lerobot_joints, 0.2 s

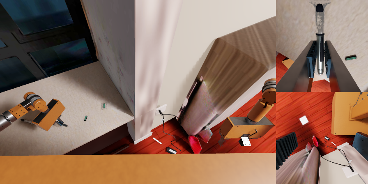R joints 140 -32 -138 -114 85 113 -131, 228 -429 254, -24 1 -97, -1 100 1, 88. L joints -100 -49 127 -100 -40 84 -104, 400 501 96, -2 0 -100, 94 -34 -2, 12. Torso joints 194. Base. Camera 60 1 885, 59 0 -81, -1 -100 -1
{"right_j1.pos": 140.3, "right_j2.pos": -32.0, "right_j3.pos": -137.8, "right_j4.pos": -113.8, "right_j5.pos": 85.4, "right_j6.pos": 113.1, "right_j7.pos": -130.7, "right_grip.pos": 100, "left_j1.pos": -100.4, "left_j2.pos": -48.8, "left_j3.pos": 127.0, "left_j4.pos": -99.6, "left_j5.pos": -39.8, "left_j6.pos": 84.2, "left_j7.pos": -104.1, "left_grip.pos": 13, "t1.pos": 194.4, "forward.pos": 0.0, "left.pos": 0.0, "turn_left.pos": 0.0}

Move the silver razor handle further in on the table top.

{"right_j1.pos": 140.3, "right_j2.pos": -32.0, "right_j3.pos": -137.8, "right_j4.pos": -113.8, "right_j5.pos": 85.4, "right_j6.pos": 113.1, "right_j7.pos": -130.7, "right_grip.pos": 100, "left_j1.pos": -103.7, "left_j2.pos": -49.3, "left_j3.pos": 129.0, "left_j4.pos": -92.1, "left_j5.pos": -42.3, "left_j6.pos": 81.0, "left_j7.pos": -95.2, "left_grip.pos": 0, "t1.pos": 194.4, "forward.pos": -0.1, "left.pos": 0.0, "turn_left.pos": 0.0}
